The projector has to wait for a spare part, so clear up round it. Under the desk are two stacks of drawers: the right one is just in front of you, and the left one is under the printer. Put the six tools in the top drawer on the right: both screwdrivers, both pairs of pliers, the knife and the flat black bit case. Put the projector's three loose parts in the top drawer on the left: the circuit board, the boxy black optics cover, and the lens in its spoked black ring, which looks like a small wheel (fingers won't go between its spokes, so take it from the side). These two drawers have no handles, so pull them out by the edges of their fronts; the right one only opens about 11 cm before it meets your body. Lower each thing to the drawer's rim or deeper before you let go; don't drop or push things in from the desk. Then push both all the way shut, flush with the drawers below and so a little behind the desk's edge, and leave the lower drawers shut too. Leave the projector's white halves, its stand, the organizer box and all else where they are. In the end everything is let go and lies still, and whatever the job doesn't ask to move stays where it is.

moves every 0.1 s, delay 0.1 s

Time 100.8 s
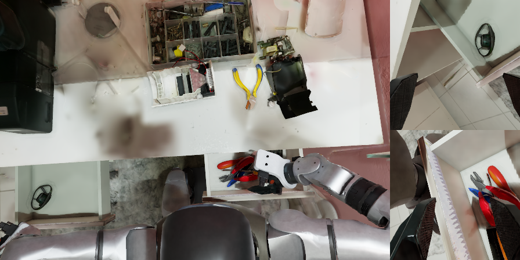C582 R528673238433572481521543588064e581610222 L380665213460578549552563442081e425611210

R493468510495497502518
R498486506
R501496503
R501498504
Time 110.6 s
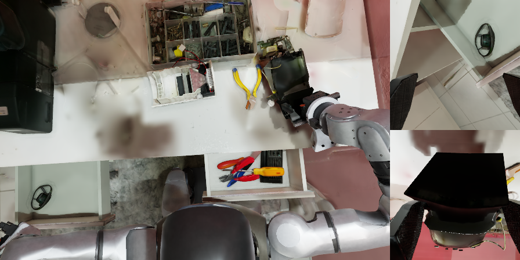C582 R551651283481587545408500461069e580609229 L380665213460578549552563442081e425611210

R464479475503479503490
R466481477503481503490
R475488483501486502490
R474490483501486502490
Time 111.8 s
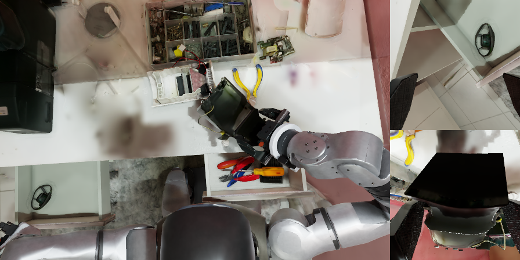C582 R519639267452581532445500417069e576606236 L380665213460578549552563442081e425611210

R468509491498486499490
R466514492498486498490
R466516493498486498490
R467516496499486498490
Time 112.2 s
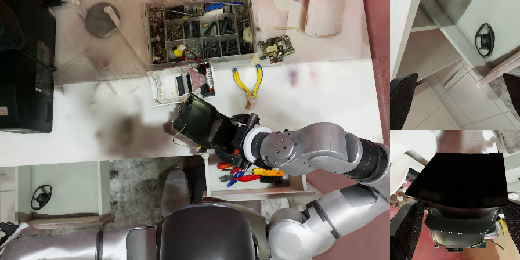C582 R507642263447582521461499408069e570606246 L380665213460578549552563442081e425611210

R465518498499486497490
R468517499499487497490
R468518502499488496490
R467520504499487495490
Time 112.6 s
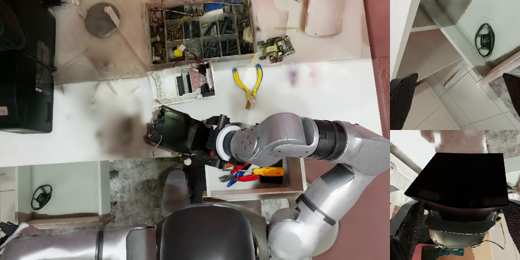C582 R495647263447584512477500403069e560609256 L380665213460578549552563442081e425611210

R470520504499487495490
R475523511500489494490
R477526516500489492490
R480523516501491493490e469506508
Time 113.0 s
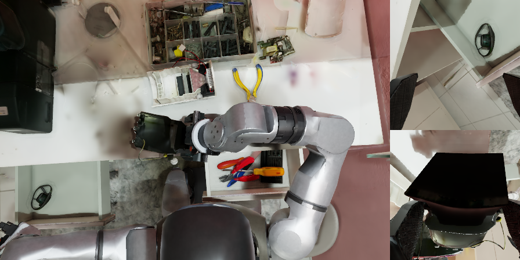C582 R484656265452588500495497400069e547613262 L380665213460578549552563442081e425611210

R487523515502495494490e479504504
R491527511502496495490
R491526504501496497490
R495523503501497498490
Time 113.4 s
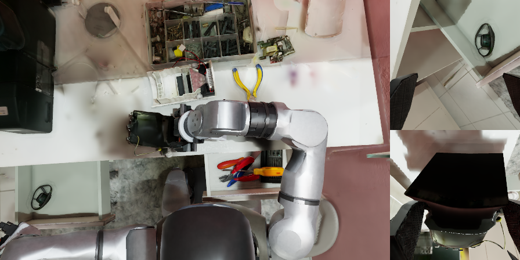C582 R481663268456590499498498400069e542615264 L380665213460578549552563442081e425611210

R497517501
R497514499
R496509497
R497505496
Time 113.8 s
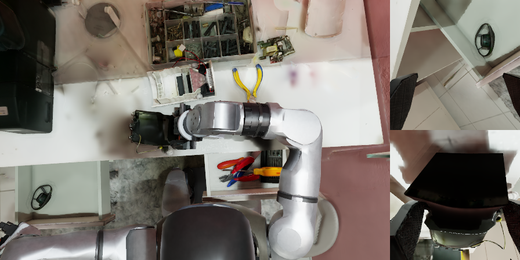C582 R481668270456590500497499400069e541618264 L380665213460578549552563442081e425611210

R497503496501497499514
R497503496500497499514
R497503496500498499511
R497502495
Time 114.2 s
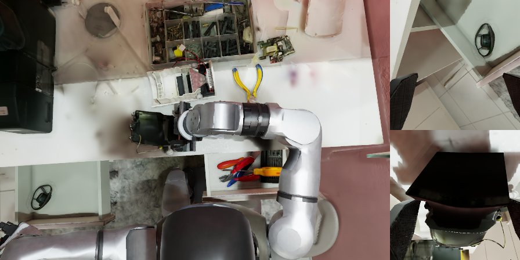C582 R481668269456590499499499400081e541619264 L380665213460578549552563442081e425611210

R499502497
R500501498
hold
R504482499
R507464500
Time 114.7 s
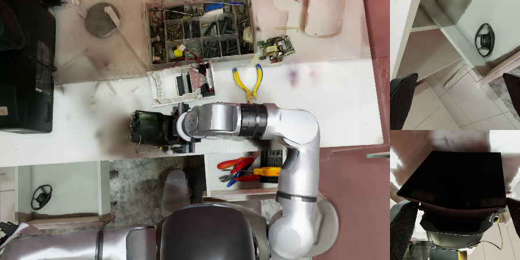C582 R481667269458591500500500400081e540616264 L380665213460578549552563442081e425611210

R510451499
R513450502
R510468502e510474490
R506485503e507485494
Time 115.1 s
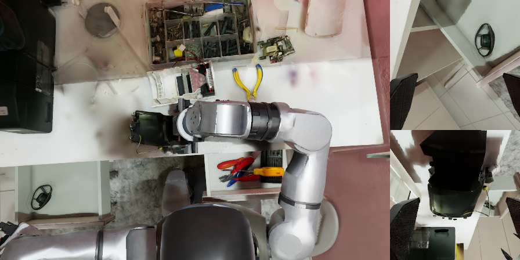C582 R483651268458591500502501400081e541608262 L380665213460578549552563442081e425611210

R503497503
R502499503
R502498504
R502497505
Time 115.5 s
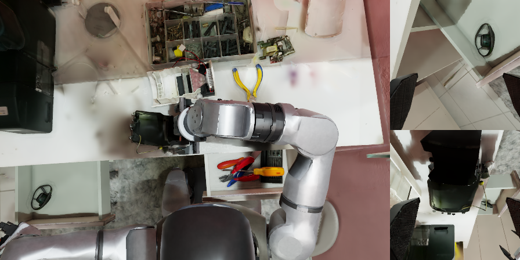C582 R484651268458591498501499400081e542606261 L380665213460578549552563442081e425611210

R502498504
R501499503
hold
hold
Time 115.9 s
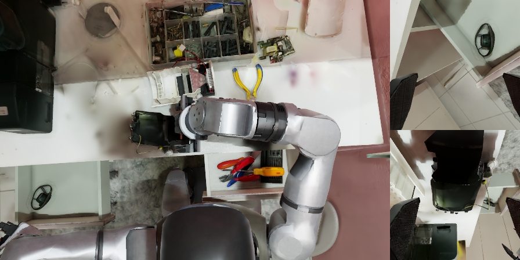C582 R484651269457590499500499400081e544605261 L380665213460578549552563442081e425611210

hold
R511494510503505503500
R521489520505511506500
R520490518504511506500
R520493515503512505492
R524493518504515505492
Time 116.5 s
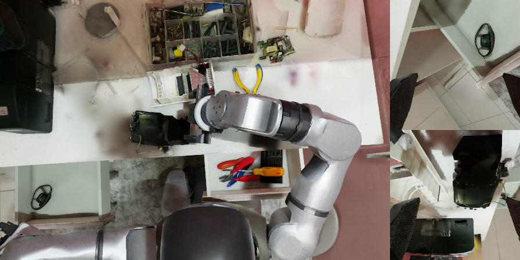C582 R492647276452587511485504401079e551606259 L380665213460578549552563442081e425611210

R519496513503511504500
R517499510502511504495
R521501513502515504500e518499489
R527503515501520503494e521499487
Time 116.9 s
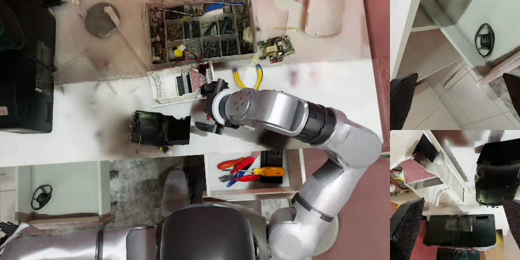C582 R501645283451584525466508406071e559606256 L380665213460578549552563442081e425611210

R526507513500521502500
R523511510498521502494
R524514509497521502500
R523515507496521501494
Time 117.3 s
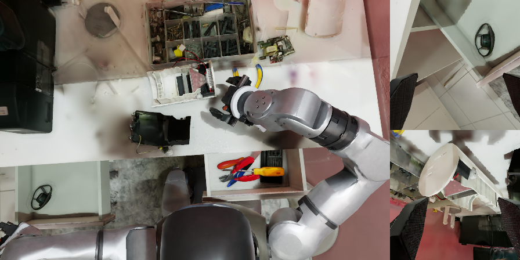C582 R510648288458583538442507419064e565606251 L380665213460578549552563442081e425611210

R522514507495521500500
R520513505493521499500
R520513505492521498500
R520512505490521497500
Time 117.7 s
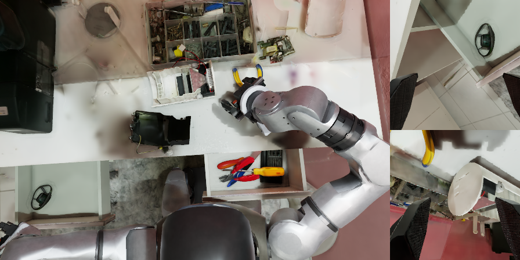C582 R519653291472586543421504439060e567607250 L380665213460578549552563442081e425611210

R518510504490520497500
R515510503488519496495
R510510500487515496495
R505507499490510497500
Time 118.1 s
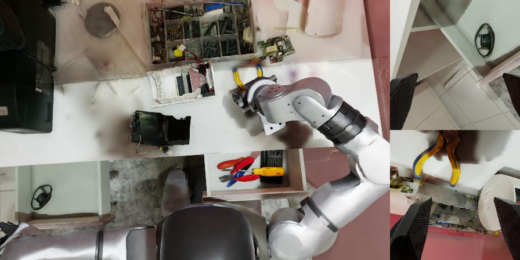C582 R526654293485591539409503458056e566607251 L380665213460578549552563442081e425611210

R504506498490508498500
R502506498490508498500
R502506498489508498500
R500505498492505498500
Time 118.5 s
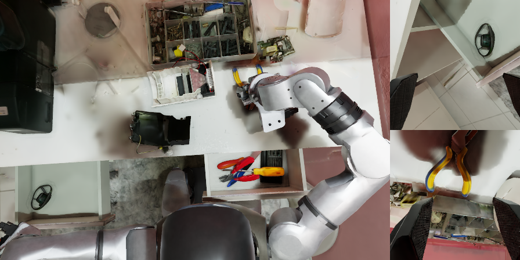C582 R528656294492595530405501470056e563606253 L380665213460578549552563442081e425611210

R500504498491505499500
R500504498489506498500
R501504498488507498500
R499503497492504499500
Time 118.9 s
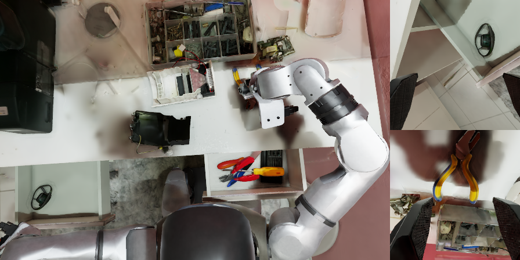C582 R530657294496598521402501479056e560606255 L380665213460578549552563442081e425611210

R498502497496501500500
R495501497
R495501498
R495501498
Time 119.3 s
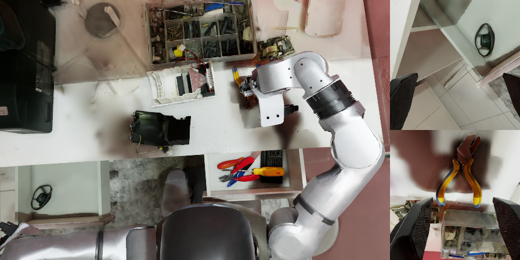C582 R531657294497598518402500481056e558606256 L380665213460578549552563442081e425611210

R495501498
R496501498
R497500499
R498500499
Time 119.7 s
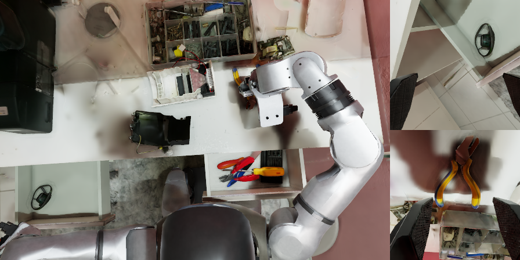C582 R530657294497598517402500480056e558606256 L380665213460578549552563442081e425611210

hold
hold
hold
R501515501499500500500
R502530503498501499500
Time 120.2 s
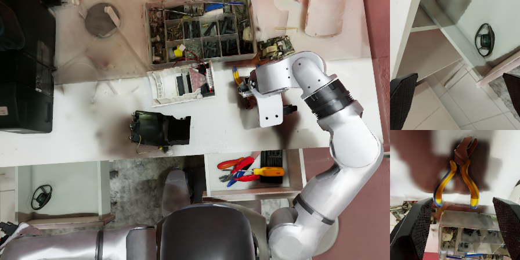C582 R530658293496599516402499480056e558607257 L380665213460578549552563442081e425611210

R503540505498501498500
R502525505
R502520505
R502522504
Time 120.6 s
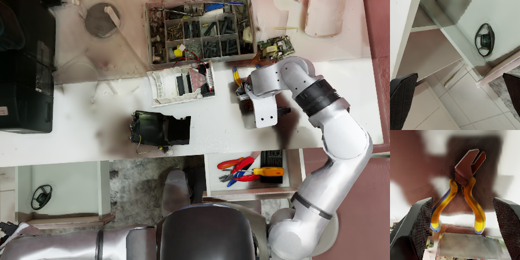C582 R530669294497599514402500481056e557612259 L380665213460578549552563442081e425611210

R502520503
R500512502
R500505502500500500460
R501504500499500500460
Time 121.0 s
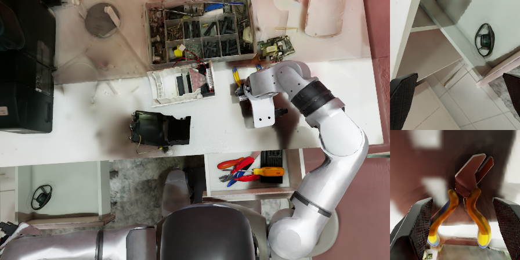C582 R530674295497599515402500481041e557614259 L380665213460578549552563442081e425611210

R503503500499500499460
R503504499499500499477
R503503499499500499477
R503503499499500499478
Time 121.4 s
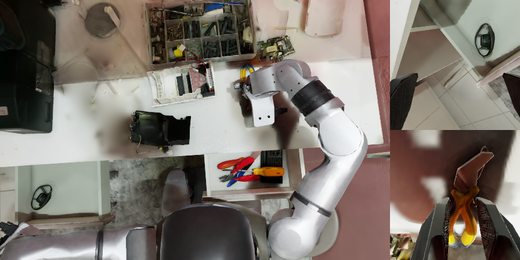C582 R530674295497599514402500481023e557614259 L380665213460578549552563442081e425611210

R502496499
R502488499
R501477498501500500490
R498466500502501502490
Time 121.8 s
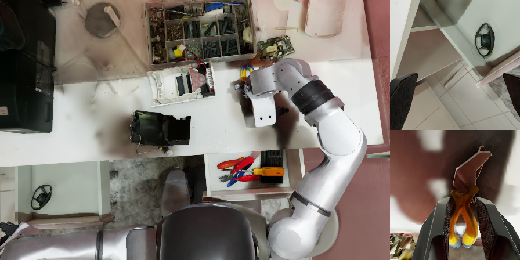C582 R530672294499599513402501479023e557613259 L380665213460578549552563442081e425611210

R500474500502502502490
R502486500501503502490
R503494501501503502490
R502494502502502502490
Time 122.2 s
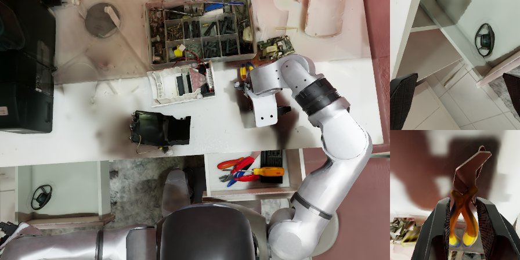C582 R530666294498599514402501480023e557610258 L380665213460578549552563442081e425611210

R502494503
R502494503
R501495503
R500497502
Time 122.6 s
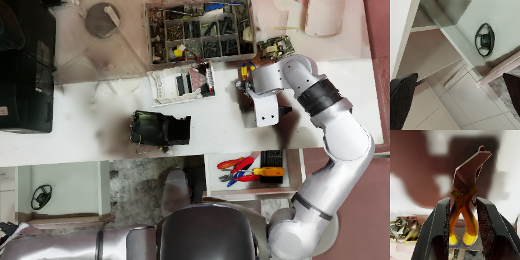C582 R530666294497599515402500481022e557610258 L380665213460578549552563442081e425611210

R500498501
hold
hold
hold
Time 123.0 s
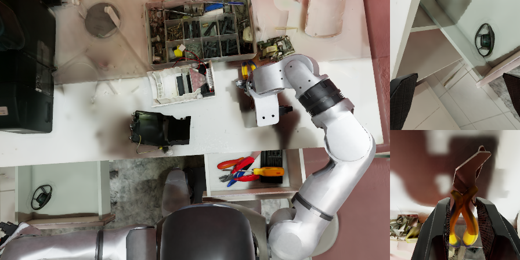C582 R530665295497599515402500481022e559610257 L380665213460578549552563442081e425611210

hold
R500503491500507503490
R499507483500514507490
R497509475498519509490
R496511471497520509490
R496509469495521507490
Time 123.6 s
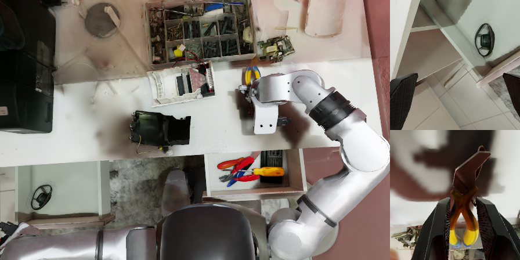C582 R530666288491598518400490502022e565609252 L380665213460578549552563442081e425611210

R497507468494521506490
R497504467492520505490
R499502467491521504490
R498498467489520503490
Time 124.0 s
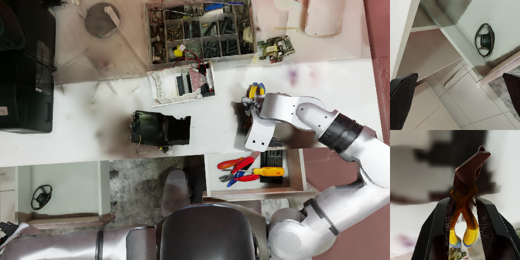C582 R530666278489598514405485528022e571609246 L380665213460578549552563442081e425611210

R499495468488520502490
R499492469486518502490
R499490469485517502490
R499489470483517503490
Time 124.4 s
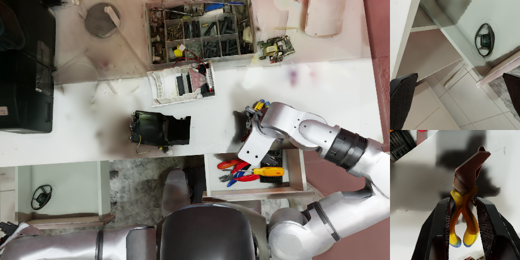C582 R530663268488599503415488551022e573607242 L380665213460578549552563442081e425611210

R500489471483516503490
R500490472482516503490
R500490472483516504490
R501492472483516504490
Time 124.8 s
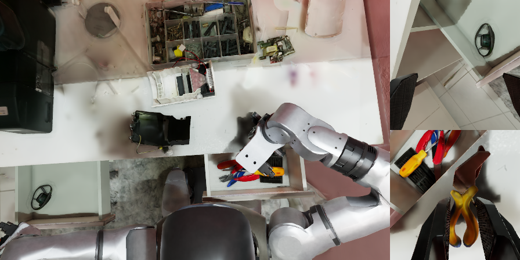C582 R530658259482598488428496569022e575606238 L380665213460578549552563442081e425611210

R502494472483516504490
R503498472483516505490
R504500472484517505490
R506506471484516504490
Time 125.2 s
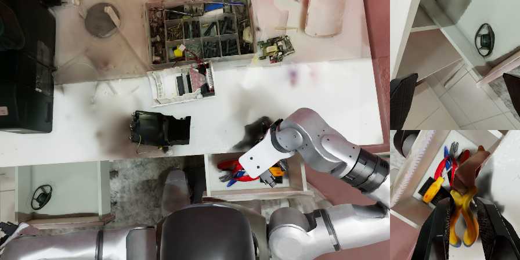C582 R531655250471592476447505584022e578607231 L380665213460578549552563442081e425611210

R507512470483516504490
R510524472485516503490
R511532475488515502490
R511533479492511501490
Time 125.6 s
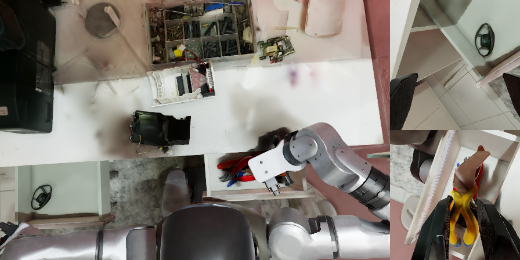C582 R534661242461587470463515592022e581609224 L380665213460578549552563442081e425611210

R510536485498510501490
R509539488502510500490
R509542489503510500490
R507542490505509499490
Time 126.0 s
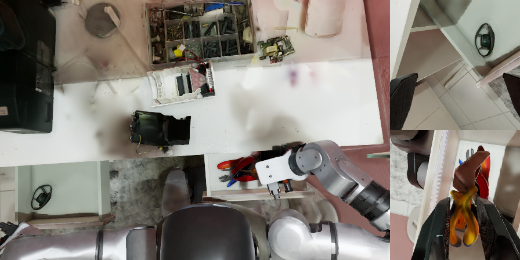C582 R537674240457588479478512597022e582611218 L380665213460578549552563442081e425611210

R507543491506510499490
R505529492504506499490
R502524491503504499490
R500525492503504499490
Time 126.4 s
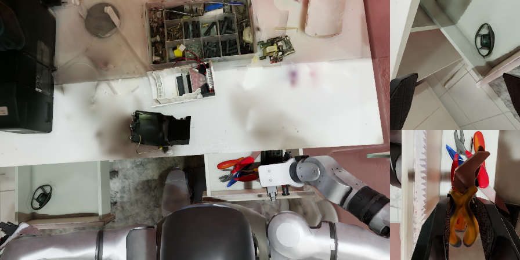C582 R540685241457590493490503599022e582612219 L380665213460578549552563442081e425611210

R501527490502504499490
R502524490502504499490
R500515490
R497508488
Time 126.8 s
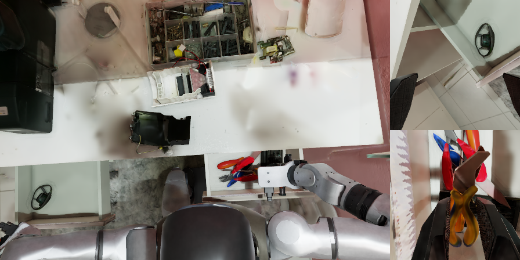C582 R542692241459591502497496600022e582613222 L380665213460578549552563442081e425611210

R496504488497498501514
R496503487496497501513
R495503486495497501510
R495503486495498501500
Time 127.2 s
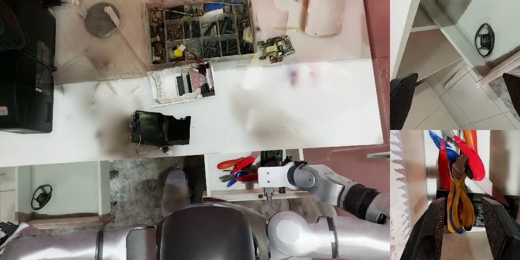C582 R542693241459591502496496600033e582613223 L380665213460578549552563442081e425611210

R497502489496499501500
R498501493
R499500497
R501480502497497501500
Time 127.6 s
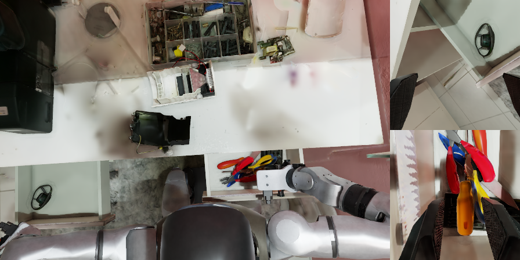C582 R541693239459591499495498600033e582613221 L380665213460578549552563442081e425611210

R503460506496496501500
R500447516495495502500
R495446517492494502500
R490448524490493502506
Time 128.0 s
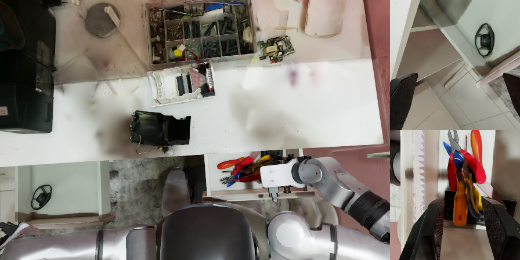C582 R540678242458590489486505599033e582611217 L380665213460578549552563442081e425611210

R489450529489494501506
R491468521492497501500
R496483512497501501500
R500494505
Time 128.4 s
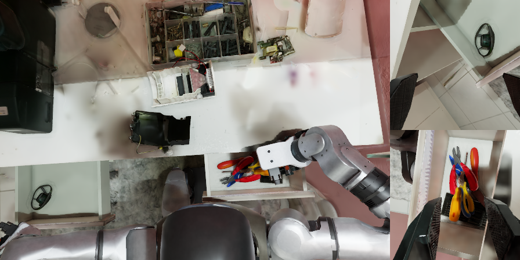C582 R538667248459588476479516597039e581610224 L380665213460578549552563442081e425611210

R500496505
R500496506
R500496506
R499497504
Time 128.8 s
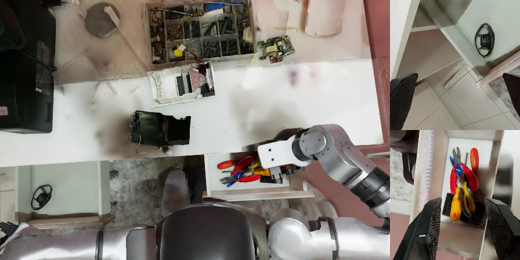C582 R538666249458588477480516597039e581610224 L380665213460578549552563442081e425611210

R499498502
hold
hold
hold
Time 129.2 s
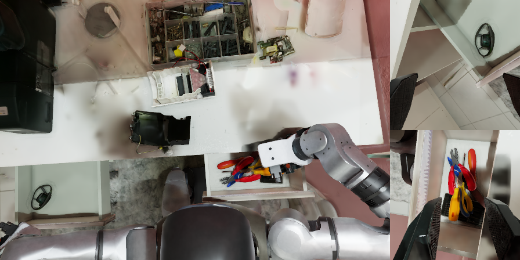C582 R537666249458588478480515597039e581610225 L380665213460578549552563442081e425611210

hold
R501495515501506499500
R502491529502511497500
R503488538502514496500
R503488540502515496500
R503488541502517497500
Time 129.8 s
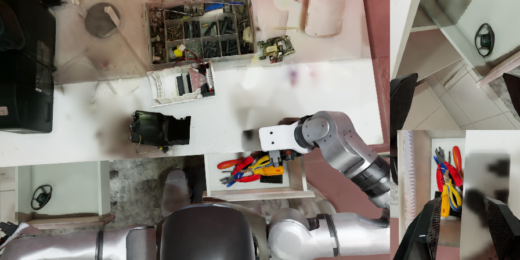C582 R538662260459590486495513599039e580609229 L380665213460578549552563442081e425611210

R503489538502516498500
R503489539502517498500
R503489541503518498500
R502491534503515498500
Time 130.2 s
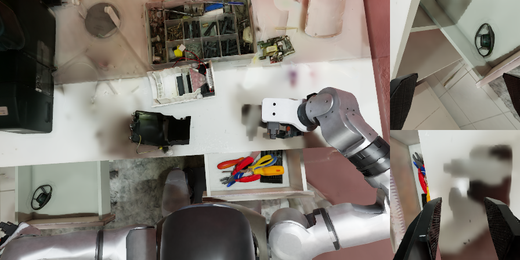C582 R539659275460592497517511598039e576608237 L380665213460578549552563442081e425611210

R503491535504516499500
R503491539504518499500
R502493531504514499500
R502493531505516500500
